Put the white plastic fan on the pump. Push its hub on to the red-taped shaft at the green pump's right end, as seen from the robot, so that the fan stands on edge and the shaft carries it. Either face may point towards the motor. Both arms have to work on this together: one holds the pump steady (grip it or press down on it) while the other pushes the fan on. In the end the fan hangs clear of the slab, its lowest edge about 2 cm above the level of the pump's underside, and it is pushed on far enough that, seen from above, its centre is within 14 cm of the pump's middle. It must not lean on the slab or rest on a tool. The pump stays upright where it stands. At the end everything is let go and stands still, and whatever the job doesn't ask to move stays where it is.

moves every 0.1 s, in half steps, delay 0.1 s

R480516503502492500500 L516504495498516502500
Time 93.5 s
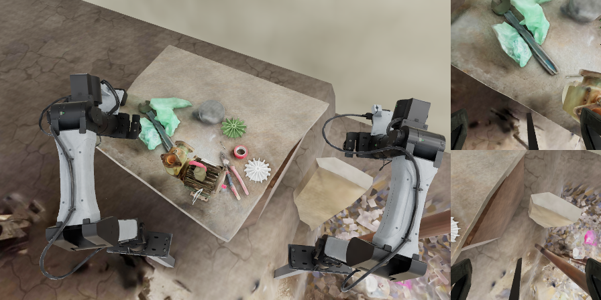C561 R601668344506588547599498490098 L425667359505587549600500491098

R460532505504486500500 L531508488498532506500
R445538507506480500500 L545512485495544508500
R440532504510478501500 L551512481495552508500
R440530504512480501500 L553512479498554506500
R438534504512480501500 L553512479498556506500
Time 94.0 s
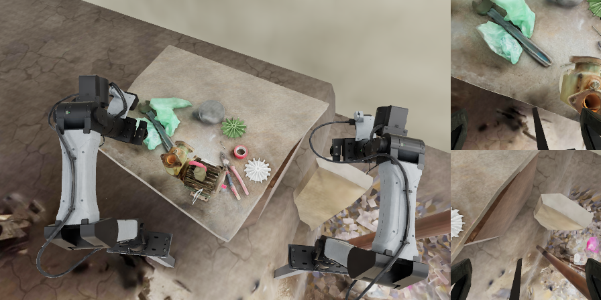C561 R593677346501588548600498501098 L431670357510589545596503471098

R438536504510480503500 L554512477498556506500
R440536504510480503500 L554510477500556506500
R442536504510478503500 L554514477500556506500
R440536504510478503500 L554514477498556506500
R440536504510478503500 L554514477498556506500
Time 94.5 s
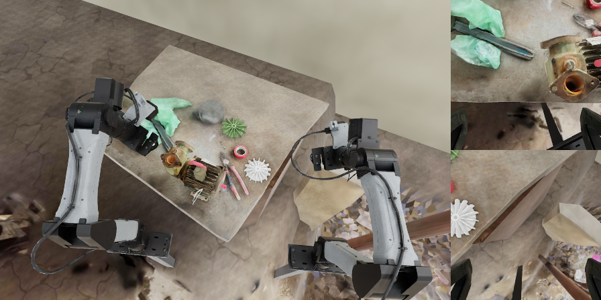C561 R581688347493585551598498517098 L440673354519591537580507441098

R440536504510476505500 L553516479498556504500
R440538502510476505500 L553522479496556504500
R438538502510474505500 L551524479494554506500
R438538502510474505500 L552524477494554506500
R438538502510472505500 L551524479494554506500
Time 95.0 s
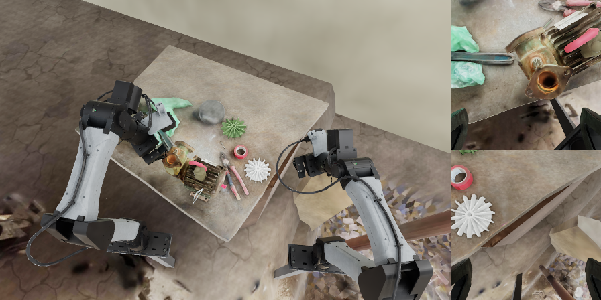C561 R570698349484583553595498532098 L449676350525593527555509417098

R438538502510470503500 L551524479494554506500
R438540502508468503500 L551526479494556504500
R440542502508468503500 L552526477494554504500
R440548502506468502500 L550526475494554504500
R440552500506468502500 L550528475494554506500
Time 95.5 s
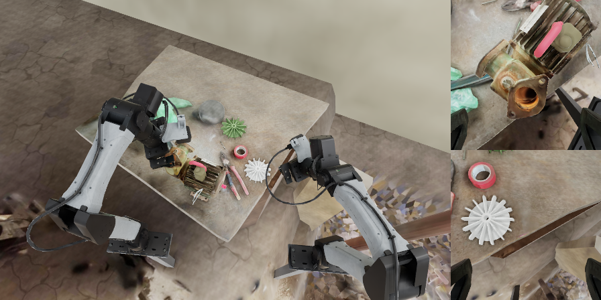C561 R559708351473579555588497548098 L459681347527595514524508403098

R440552500506466502500 L550528475494554506500
R442552498506466502500 L550530477494554506500
R444550498506466500500 L548530477494554506500
R458532495504474500500 L531522484494538504500
R462528496504476500500 L527520484496534504500
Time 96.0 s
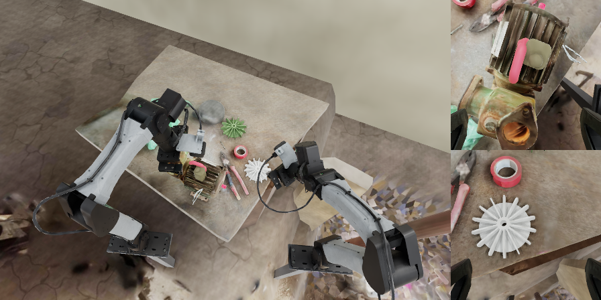C561 R549719352464577552578495562098 L468686343525597502491505401098

R462524500506476502500 L527518486496532502500
R462530498504476502500 L529520484496534502500
R470522494502482502500 L521516489496524502500
R472514494502482502500 L519514489496522502500
R474510496504484502500 L517512491496520502500
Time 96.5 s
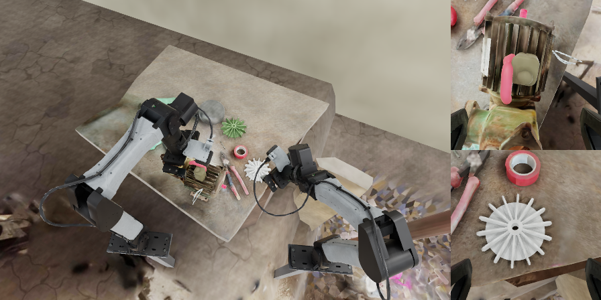C561 R545725353459576550572494569098 L472689342523597497474503404098

R474514496504484502500 L517512491496520502500
R476514496504484502500 L516512493498518502500
R476514496502484502500 L516508493498518500500
R476512496502484502500 L516508493498516502500
R476510494504486502500 L514508495498516502500
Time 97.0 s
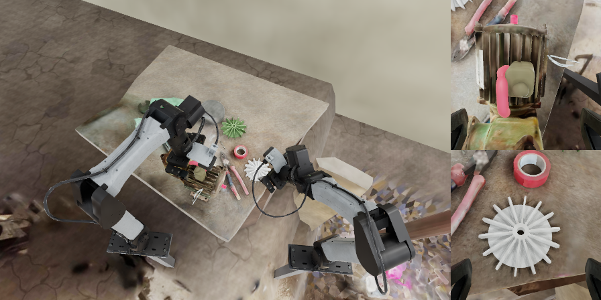C561 R542728353456576548568493573098 L475692340520598493463501407098

R480506495504488502500 L512506497498512500500
R484502495502490502500 L508500499500508498500
R486500497502492502500 L506498498
R486498497502492502500 L506498498
R486498497502492502500 L506498498
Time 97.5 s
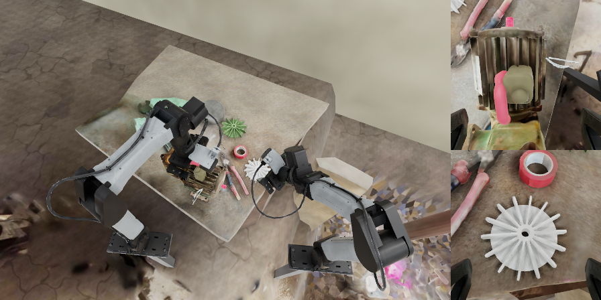C561 R541729353454575547566493575098 L476693340519598491459500409098

R486498497502492502500 L506498498
R490498497502494502500 L506498498
R494496500 L504498500
R496498500 L504498500
L504498500
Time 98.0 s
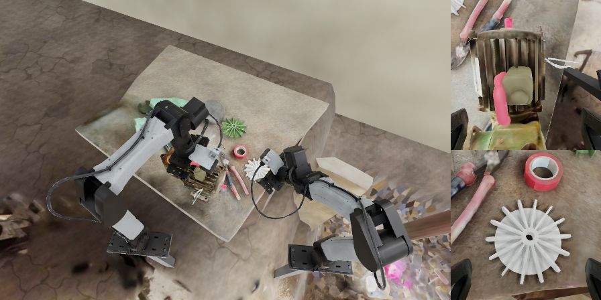C561 R539729353452575546564493577098 L476693340519598491457500410098

L504498500
L504496500
L504496500
L502498500
hold
hold
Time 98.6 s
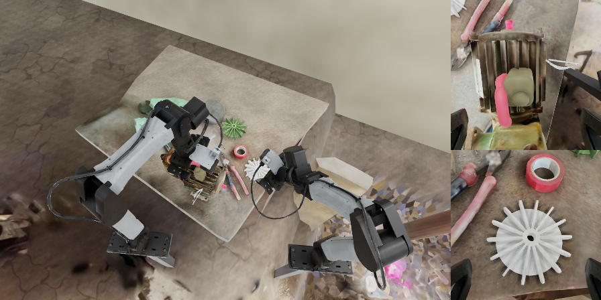C561 R539729353452574546563493577098 L477693340520598491457500410098

hold
R508516505492500497500 L504518506500498500479
R513528509488500495500 L505534512500498500479
R513524513488500495500 L505538510498498502490
R507514518492500495500 L500542502496498504500
R500504524496500498500 L500540500
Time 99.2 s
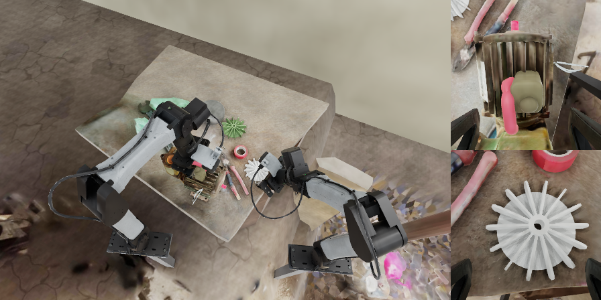C561 R540735351454579540562497578098 L478695341521597492457502410078

R501506522496500498500 L500538498
R501502518 L498530496
R501500518498502500500 L498526496
R499500520 L498526496
R499502520498502500500 L500528496
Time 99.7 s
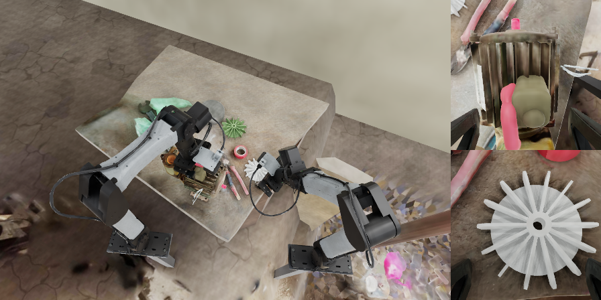C561 R540740352455582535561499579098 L479700342521597492457501410078

R499496520 L498524496
R499492522 L498522494
R499498518500502500500 L498524494
R499498518 L496520494
R501498516 L496516496496496504500
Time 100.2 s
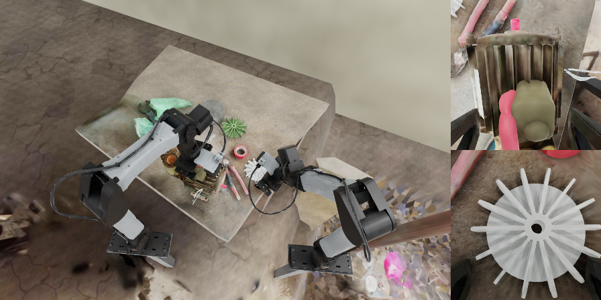C561 R539741353455583534561500579098 L479703342521597491456501410078

R503496512 L496512496
R503496510 L496512496
R503496510 L496512498
R503498508 L496512498
R504498506 L496510496
R504498506 L498508498
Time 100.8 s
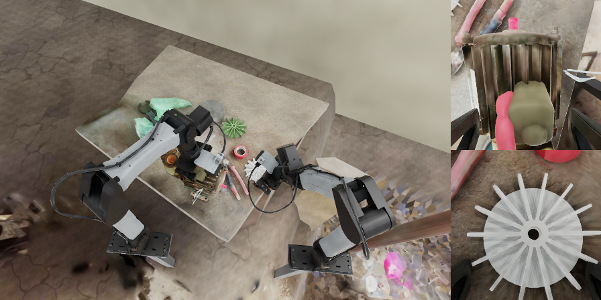C561 R539741354455583534561500579098 L479704341520598491457500410078

R504496504 L498504500
R504498504
R502498502
hold
hold
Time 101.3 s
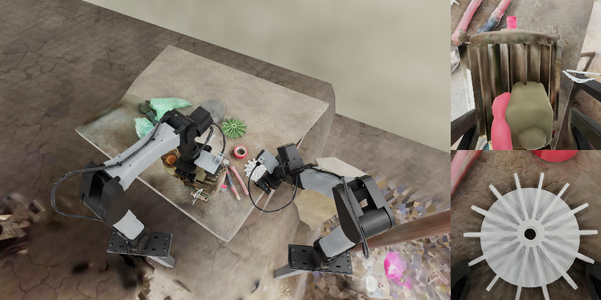C561 R539741354456583534561500579098 L479705341519598490458499409078

hold
R500498504
R497500508500498500500
R493498512
R489500511
R487500509500496500500
R486502505
R488502503
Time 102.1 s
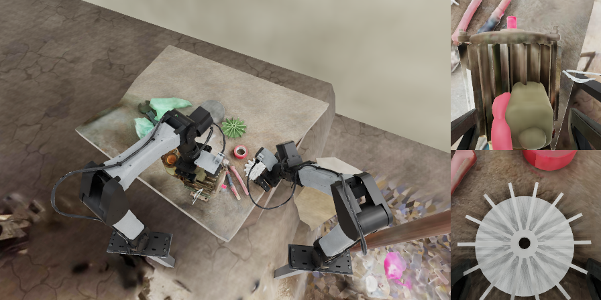C561 R539741356456583534562500579098 L479705341519598490458499409078

R490502501
R492502499500496500494 L500500500502500500494
R492500497500496500494 L500500500502500500494
R492500497500496500488 L500500500500500500488
R492500497500496500494 L500498500500500500488
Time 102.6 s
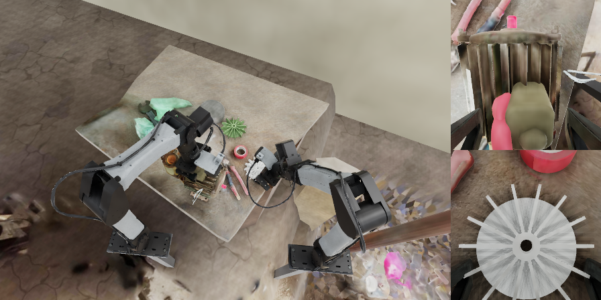C561 R538741357456583534561500579096 L479705341519598490458499409072

R492500497500496500488 L500498500500500500488
R494500498500496500494 L500498500500500500488
R494500496500496500494 L500498500500500500488
R494500496500498500494 L500498500500500500488
R496500498500498500504 L500498500500500500488
